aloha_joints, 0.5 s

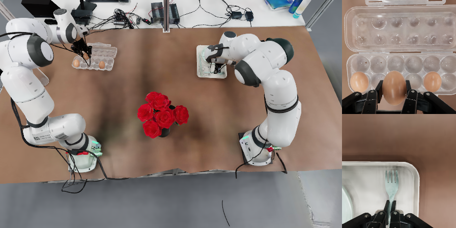R joints 59 34 -40 -124 38 145 88, 529 -352 26, 0 0 -100, -100 9 0, 7. L joints 12 27 -10 -109 7 135 6, 630 572 109, 0 0 -100, -11 -99 0, 43. Camera -301 24 1160, 40 -3 -91, -4 -100 1
[0.215, 0.464, -0.172, -1.902, 0.118, 2.350, 0.102, 0.49, 1.037, 0.588, -0.692, -2.157, 0.655, 2.528, 1.532, 0.08]

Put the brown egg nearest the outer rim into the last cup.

[0.215, 0.464, -0.172, -1.902, 0.118, 2.350, 0.103, 0.48, 1.037, 0.584, -0.692, -2.163, 0.655, 2.528, 1.531, 0.03]
